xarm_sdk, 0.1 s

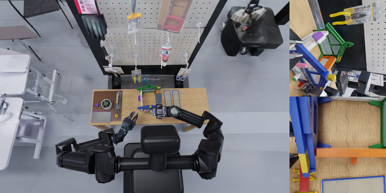R 333 -56 133, 17 1 -98, 2 -100 -1, 29. L 311 114 204, 81 -48 -33, -51 -86 0, 17. Camera 63 48 1354, 32 -1 -95, -3 -100 0
right.set_servo_cartesian([333.4, -55.9, 133.4, -179.5, -10.1, 0.9])
right.set_gripper_position(231)
left.set_servo_cartesian([311.5, 114.5, 203.8, 179.3, -70.7, -29.8])
left.set_gripper_position(135)

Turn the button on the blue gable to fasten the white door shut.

right.set_servo_cartesian([334.5, -62.2, 129.4, -179.5, -10.1, 0.5])
right.set_gripper_position(236)
left.set_servo_cartesian([311.5, 114.5, 203.8, 179.3, -70.8, -29.8])
left.set_gripper_position(134)
